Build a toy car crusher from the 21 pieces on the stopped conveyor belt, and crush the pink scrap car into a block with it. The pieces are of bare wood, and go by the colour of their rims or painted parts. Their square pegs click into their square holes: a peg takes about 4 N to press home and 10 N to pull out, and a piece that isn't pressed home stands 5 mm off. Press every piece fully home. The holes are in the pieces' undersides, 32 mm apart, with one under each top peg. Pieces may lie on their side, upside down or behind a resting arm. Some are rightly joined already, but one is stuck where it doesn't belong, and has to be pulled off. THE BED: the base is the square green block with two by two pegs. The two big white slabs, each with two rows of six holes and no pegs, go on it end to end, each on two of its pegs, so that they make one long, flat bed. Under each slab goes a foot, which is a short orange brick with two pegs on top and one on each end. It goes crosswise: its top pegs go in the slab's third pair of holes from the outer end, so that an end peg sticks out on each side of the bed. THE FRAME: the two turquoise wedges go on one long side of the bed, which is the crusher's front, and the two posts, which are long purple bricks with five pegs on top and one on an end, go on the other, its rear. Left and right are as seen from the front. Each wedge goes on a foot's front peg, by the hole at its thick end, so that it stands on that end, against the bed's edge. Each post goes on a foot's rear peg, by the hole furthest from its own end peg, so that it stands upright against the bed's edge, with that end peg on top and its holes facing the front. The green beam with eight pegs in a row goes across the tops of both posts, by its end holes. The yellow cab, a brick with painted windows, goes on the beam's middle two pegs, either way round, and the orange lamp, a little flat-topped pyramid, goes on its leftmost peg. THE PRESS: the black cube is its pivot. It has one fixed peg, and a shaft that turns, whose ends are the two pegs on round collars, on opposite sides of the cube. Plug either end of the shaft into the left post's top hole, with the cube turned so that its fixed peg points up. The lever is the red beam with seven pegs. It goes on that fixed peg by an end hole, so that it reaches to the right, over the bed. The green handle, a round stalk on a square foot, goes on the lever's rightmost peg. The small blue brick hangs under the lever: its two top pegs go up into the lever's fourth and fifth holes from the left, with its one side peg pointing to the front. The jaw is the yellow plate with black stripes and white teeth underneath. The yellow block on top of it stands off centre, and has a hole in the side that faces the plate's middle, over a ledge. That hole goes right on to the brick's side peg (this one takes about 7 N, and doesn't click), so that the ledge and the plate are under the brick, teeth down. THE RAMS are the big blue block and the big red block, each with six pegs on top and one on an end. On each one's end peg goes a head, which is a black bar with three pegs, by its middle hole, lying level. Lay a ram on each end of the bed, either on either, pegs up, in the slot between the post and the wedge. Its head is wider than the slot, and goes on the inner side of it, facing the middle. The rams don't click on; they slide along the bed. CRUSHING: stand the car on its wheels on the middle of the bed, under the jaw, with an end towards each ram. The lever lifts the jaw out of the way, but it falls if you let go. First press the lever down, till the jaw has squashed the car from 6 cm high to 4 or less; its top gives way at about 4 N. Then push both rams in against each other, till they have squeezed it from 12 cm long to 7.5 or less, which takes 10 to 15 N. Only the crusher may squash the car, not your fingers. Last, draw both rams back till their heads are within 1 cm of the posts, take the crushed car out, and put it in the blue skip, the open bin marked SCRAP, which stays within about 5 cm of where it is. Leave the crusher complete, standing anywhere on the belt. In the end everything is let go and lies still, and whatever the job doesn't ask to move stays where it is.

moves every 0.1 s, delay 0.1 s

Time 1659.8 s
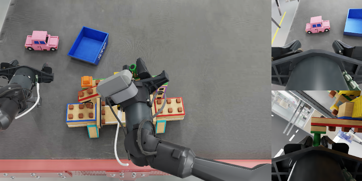C563 R503636343493520598417553483018 L419684371487555582598521501075

R486487499504491501500 L494499497500496498500
R486488499504491501500 L494499497500496498500
R486487500505491501500 L494499498500496499500
R486488499504491501500 L494499498500496499500
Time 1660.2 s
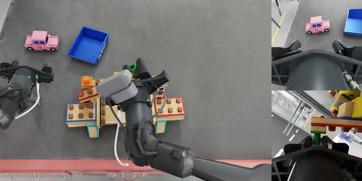C563 R503636343493520598417553483018 L419684371487555582598521501075

R486488499504491501500 L493499498500496499500
R486487500504491501500 L493498498500496498500
R486487500504491501500 L494498498500496498500
R486487499505491501500 L494498498500496498500
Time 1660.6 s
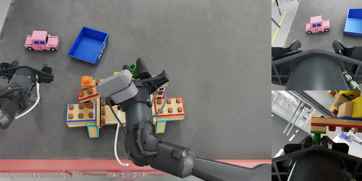C563 R503636343493520598417553483018 L419684371487556582598521501075

R486487499505491501500 L494498498501496499500
R486488500504491501500 L493498498501496499500
R486488499504491501500 L493498498501496498500
R486487499504491501500 L494498498500496498500
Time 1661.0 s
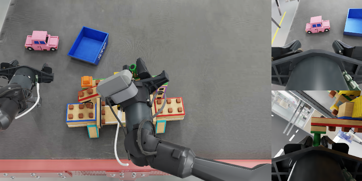C563 R503636343493520598417553483018 L419684371487555582598521501075

R486487500505491501500 L494499497500496498500
R486487500505491500500 L494499497500496499500
R486488499504491501500 L494498498500496498500
R486488499504491501500 L494498498500496498500
